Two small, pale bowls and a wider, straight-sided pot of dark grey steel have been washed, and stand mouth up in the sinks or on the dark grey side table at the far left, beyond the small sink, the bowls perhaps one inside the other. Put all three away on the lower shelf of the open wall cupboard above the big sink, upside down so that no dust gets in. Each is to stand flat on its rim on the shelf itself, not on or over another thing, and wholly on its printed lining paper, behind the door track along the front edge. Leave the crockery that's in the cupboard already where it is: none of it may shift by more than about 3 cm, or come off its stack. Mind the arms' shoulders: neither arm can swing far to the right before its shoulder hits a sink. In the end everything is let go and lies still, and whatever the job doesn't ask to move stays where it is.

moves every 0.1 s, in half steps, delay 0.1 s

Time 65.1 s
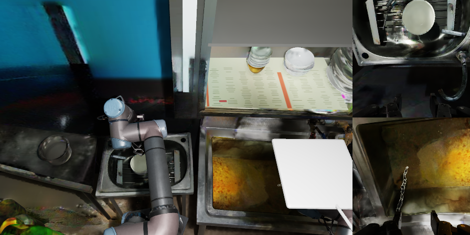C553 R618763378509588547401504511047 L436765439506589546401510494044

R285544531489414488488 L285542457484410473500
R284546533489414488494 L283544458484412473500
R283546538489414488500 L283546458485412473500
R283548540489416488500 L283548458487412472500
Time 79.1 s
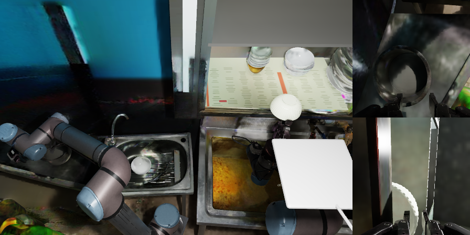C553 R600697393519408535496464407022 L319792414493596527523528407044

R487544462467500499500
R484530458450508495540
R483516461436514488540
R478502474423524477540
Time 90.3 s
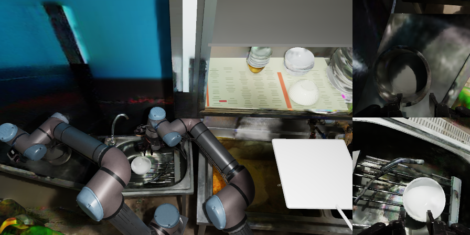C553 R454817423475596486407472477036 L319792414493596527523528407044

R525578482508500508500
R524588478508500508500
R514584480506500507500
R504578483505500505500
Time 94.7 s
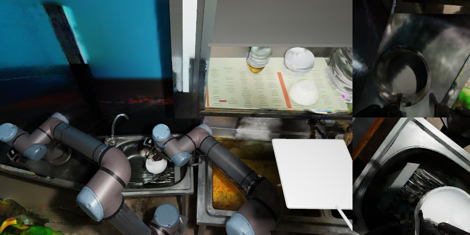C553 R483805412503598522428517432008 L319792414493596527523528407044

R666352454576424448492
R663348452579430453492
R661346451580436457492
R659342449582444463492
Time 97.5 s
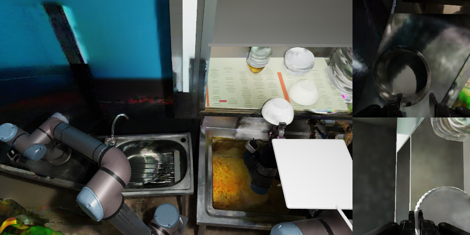C553 R589686385509407535503535594008 L319792414493596527523528407044

R504550571
R503548549
R501542533
R501530520
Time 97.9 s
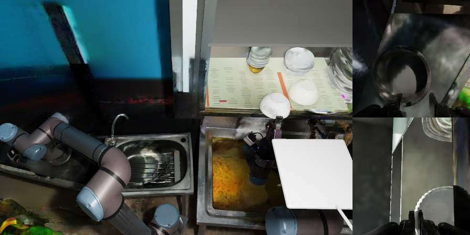C553 R590691393508406534504534594008 L319792414493596527523528407044

R499522515
R500514510
R500510508
R499506506
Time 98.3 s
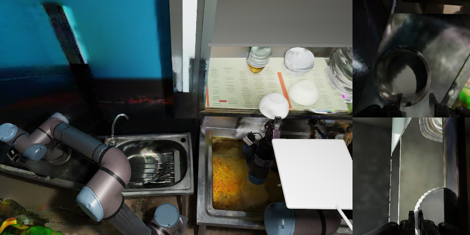C553 R590693394508406534504534594008 L319792414493596527523528407044

R499506506
R499504506
R499504504
R501502504
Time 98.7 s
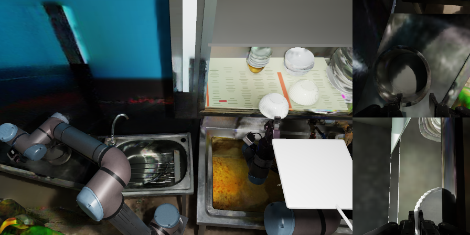C553 R589694394508406534504534594008 L319792414493596527523528407044

hold
hold
hold
hold
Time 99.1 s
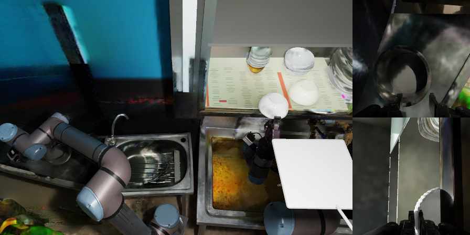C553 R590694395508407535504535594008 L319792414493596527523528407044

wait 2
R500500498502500500514 L504512499
R500500498502500500513 L507526496
R500502498500500500513 L515558494
R499504496500500500513 L523586493
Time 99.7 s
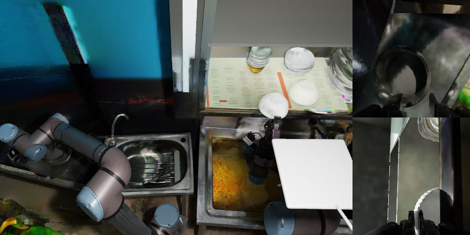C553 R590694395508406534504535594011 L320795414494596527523528407044

R498514492498500500511 L529608491
R498524490494500501500 L533622490
R496536482490500500500 L528616496
R495546477486500501500 L522606499
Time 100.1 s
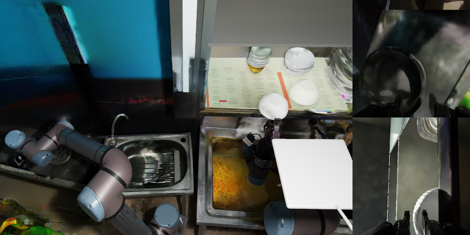C553 R590696394508407536504536593021 L323808413494596527523528407044

R494544464474498502500 L514592507
R496538456462496505500 L507582511
R501524459448486514540 L501572514
R506510466438476525540 L499560515
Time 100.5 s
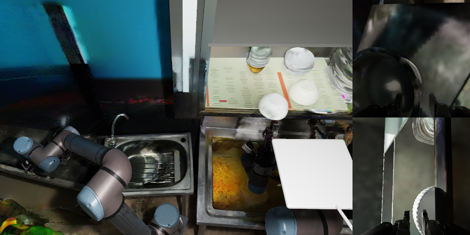C553 R589701391509412547502547588021 L324818414493596528523528407044

R512498481434464542540 L499544513
R517488494431456555540 L500532508
R517484504431454565537 L499520506500498500460
R518482508433454573522 L500512502500498500460
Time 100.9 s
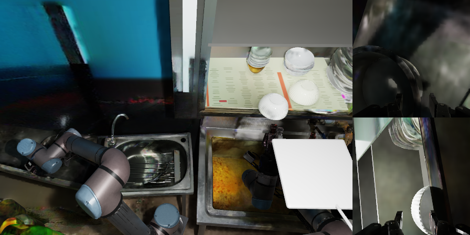C553 R590700389514431571480568570059 L324823415493596528523528407044

R516484509435458575508 L500508502500500500460
R514486507437462576507 L500506500
R511486504441468575500 L500504500500500500463
R507488503444472577500 L500504500500500500478
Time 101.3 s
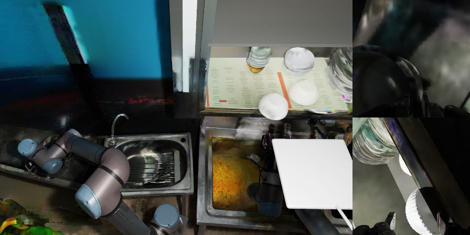C553 R592698391516458589447573544067 L324824415493596528523528407011

R504486499444476577500 L500502500500500500489
R501488496444478577500 L500502500500500500489
R498488492444482577500 L502502500500500500489
R497488488444484579500
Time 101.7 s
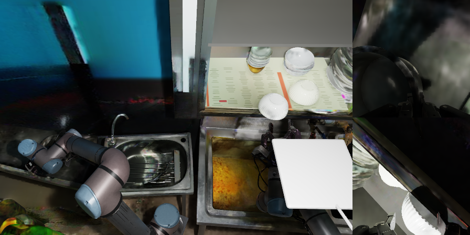C553 R592697392515486598422559521068 L324824415493596528523529407011

R494490485441488581500
R492490481439492582500
R488490476439496582500
R485492473437500582500
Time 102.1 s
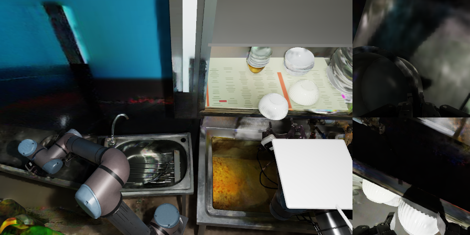C553 R592696391510515598406534504068 L324824415492596528523529407011

R485492471447502572500
R485494473454504560500
R491494478469504542500
R492496483482504527500
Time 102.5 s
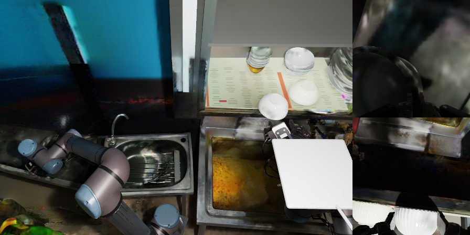C553 R590695388503538592400506501068 L324824415492596528523529407011

R496498491491502514500
R497498497496502507500
hold
hold
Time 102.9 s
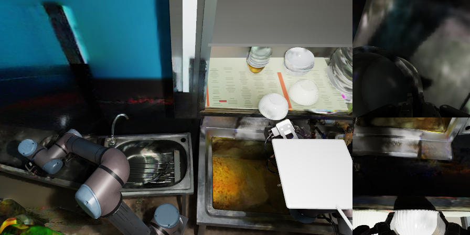C553 R590695387502542591400500502068 L324824415492596528523529407011

hold
hold
hold
hold
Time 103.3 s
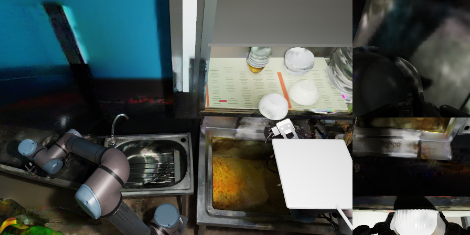C553 R589695387502542591400500502068 L324824415492596528523529407011

hold
R500500510
R501500522
R501500547
R502498569
R502498582
R504500589
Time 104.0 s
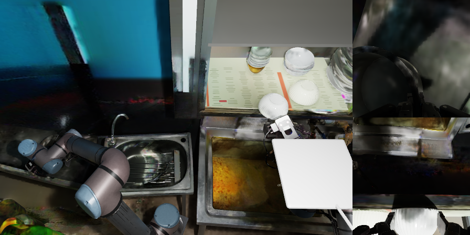C553 R589695393502542591400500502068 L324824415492596528523529407011

R504500589
R504500587
R505500583
R505500583
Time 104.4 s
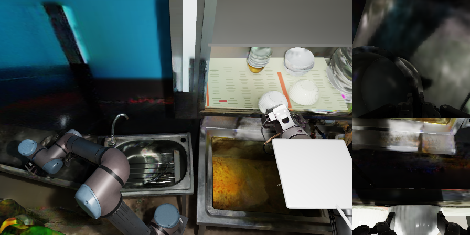C553 R590695404502542591400500502068 L324824415492596528523529407011

R504500579
R503500577
R503500565
R504500552
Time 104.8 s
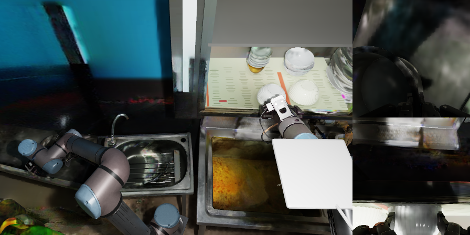C553 R590695413502542591400500502068 L324824415492596528523529407011

R502500534
R503500522
R501500512
R501500506
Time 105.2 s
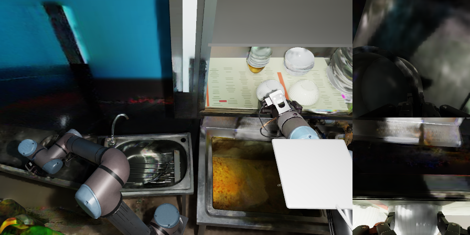C553 R590695417502542591400500502068 L324824415492596528523529407011

hold
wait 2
R501500485 L502488500
R499498469 L502476500
R499496433 L508446498498502499490
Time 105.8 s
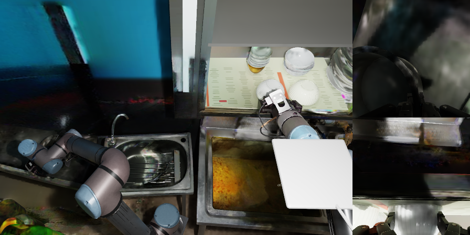C553 R590695417502542591400500502068 L324824415493596528523529407011

R499494398 L512416497498504499490
R489500373499498502500 L542400494496518501490
R481508357495498503500 L573396489494530501490
R453540369488494511476 L620412478490550500490
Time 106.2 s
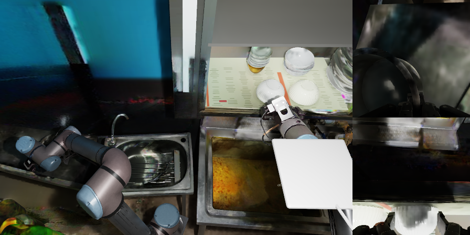C553 R590694405501543590400499502068 L327816415495596526520527406011

R428568385479492517476 L659428469486564501490
R400602414471488525476 L686444463484576502490
R381628437464486531490 L704452459482582502490
R366644461459486534485 L710456460482586502490
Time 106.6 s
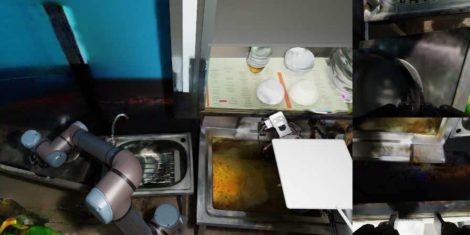C553 R581703393494550586400492498045 L346808411501598521494521402011

R358656479455488537500 L715458461482588504490
R352662491453490537500 L716460467483592506490
R352664497451492538500 L717460472485592507490
R350664498451492536500 L718462483488594509490
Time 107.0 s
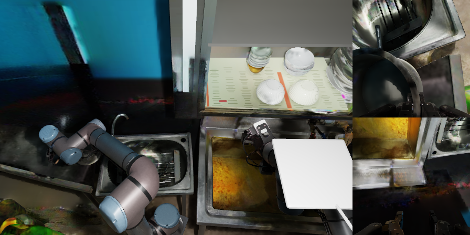C553 R564721391481563575403476496044 L372803407506599512458513410011

R347664496450494534500 L717462489488596511490
R346662499448494533500 L717464497490596510490
R344660499448496533500 L718466501492598510490
R343658505446496533500 L717468505494598508490
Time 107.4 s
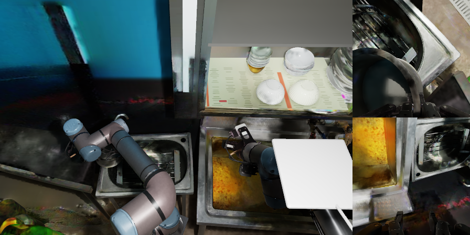C553 R546740391469574560408461500044 L398799407505600504426507433011

R342656510444498531500 L717468507496600507490
R342652516444498531500 L717470507496602507490
R340648520442498532500 L717470507498602509490
R357626521449500528500 L717470507502604508490
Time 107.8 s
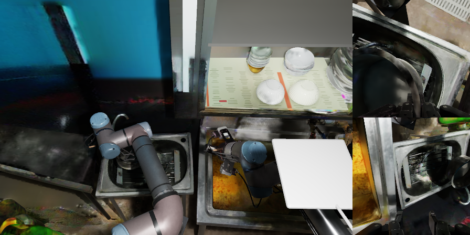C553 R527759393458581542414450510044 L425796408503600500405503469011

R375610519454500523500 L717468507506606509490
R412576512467500516500 L711468507510604506490
R444548507479500509500 L704470504513602505490
R468526503489500505500 L671474502513586503490
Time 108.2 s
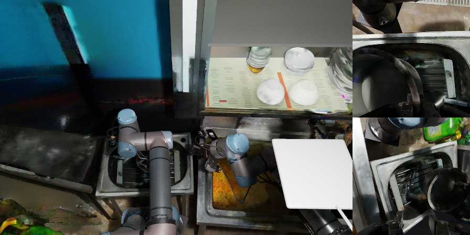C553 R513771395451583528418445519044 L451792410500600502401500512011

R484514500495500503500 L639480499513570503490
R492506500 L592486497509548502490
R496504499 L557490497506530501490
L530492497504516499490
